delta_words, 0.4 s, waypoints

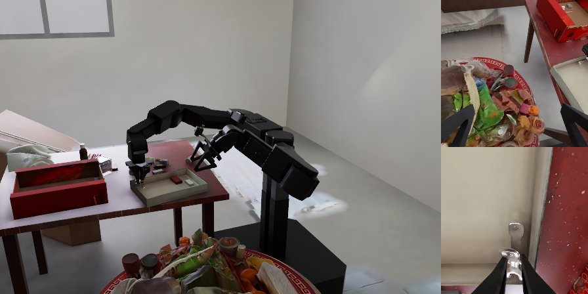R -359 734 1572, -1 100 0, -85 -1 -52, 16. L -92 547 1321, -78 61 -16, -20 0 98, 99. Base. Camera 803, 0 34 94, 100 0 0

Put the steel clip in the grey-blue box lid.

R down 12 close 16 L right 0 tipaway 0 B500500500
